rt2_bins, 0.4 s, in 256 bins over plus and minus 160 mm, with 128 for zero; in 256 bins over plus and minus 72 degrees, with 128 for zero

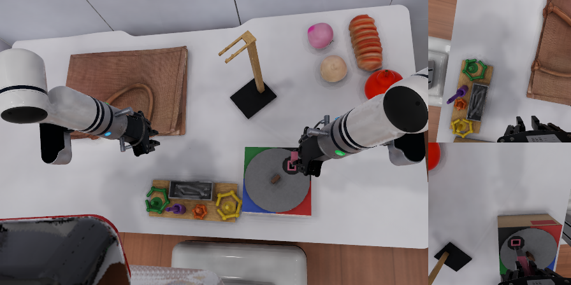R 279 -218 166, 1 37 -93, -100 3 0, 15. L 318 87 182, 7 -12 -99, 97 23 4, 17. Camera 134 -204 831, 25 23 -94, 5 -97 -22

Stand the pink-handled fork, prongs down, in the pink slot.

0 127 128 122 128 128 128 255 128 128 128 128 128 128 173
